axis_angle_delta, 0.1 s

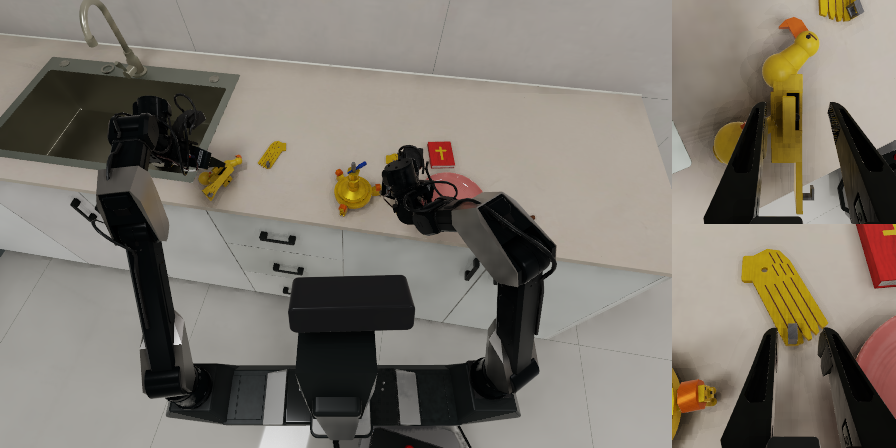R 450 -175 47, 86 -11 -50, -12 -99 1, 24. L 492 299 74, 37 -48 -80, -49 -83 27, 41. Camera -115 -7 798, 50 1 -87, -2 -100 -2

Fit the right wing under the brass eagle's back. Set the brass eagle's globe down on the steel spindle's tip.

right position: 0.5 0.1 -0.6; rotation: 0.59 -0.80 0.08 0.3
left position: 0.2 -0.1 -0.9; rotation: -0.66 -0.71 0.24 2.1; gripper: 4.2
